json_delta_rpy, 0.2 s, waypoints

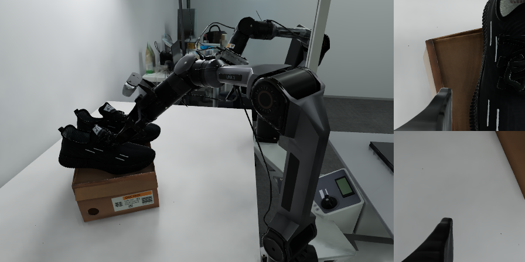R 198 -152 261, 38 49 -79, 91 -2 42, 99. L 392 121 242, 75 14 -65, 18 -98 -1, 100. Camera 121 661 552, 14 -86 -48, -99 -16 0

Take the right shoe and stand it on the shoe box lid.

{"right": {"position": {"x": 0.2, "y": -0.5, "z": 0.0}, "rotation": {"roll": 0.0, "pitch": 0.0, "yaw": -0.1}, "grip": 1.00}, "left": {"position": {"x": -39.4, "y": 16.6, "z": 1.2}, "rotation": {"roll": -0.2, "pitch": 0.9, "yaw": -0.5}, "grip": 1.00}}
